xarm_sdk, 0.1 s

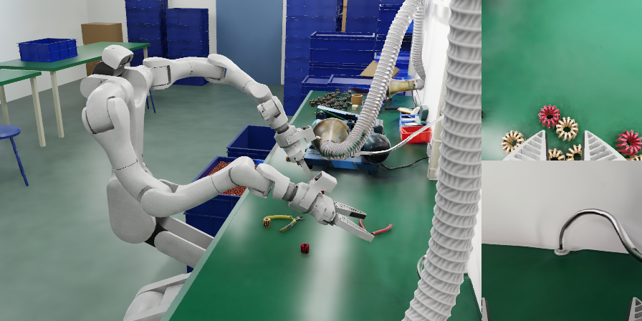R 518 -219 134, 91 3 -42, 2 -100 -2, 119. L 380 260 83, 49 9 -87, 19 -98 0, 30. Base. Camera 280 -1521 805, -10 93 -34, 99 10 0
right.set_servo_cartesian([518.2, -219.0, 133.7, -176.8, -65.1, -1.5])
right.set_gripper_position(840)
left.set_servo_cartesian([379.9, 260.1, 83.0, 179.8, -30.1, 11.0])
left.set_gripper_position(214)
base.move(0.0, 0.0, 0.0)

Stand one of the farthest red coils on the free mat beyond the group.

right.set_servo_cartesian([518.1, -219.0, 133.7, -176.8, -65.2, -1.5])
left.set_servo_cartesian([391.7, 268.3, 75.5, 179.9, -30.0, 13.6])
left.set_gripper_position(219)
base.move(-0.2, 0.0, 0.0)
